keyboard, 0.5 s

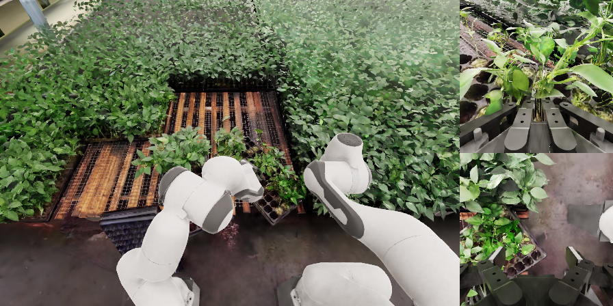R 360 808 432, 1 100 0, 1 0 -100, 85. L 172 1006 663, 65 50 57, 70 -10 -70, 4. Camera 1107, 0 79 62, 100 -1 0

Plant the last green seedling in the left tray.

L> a30 r37 s30
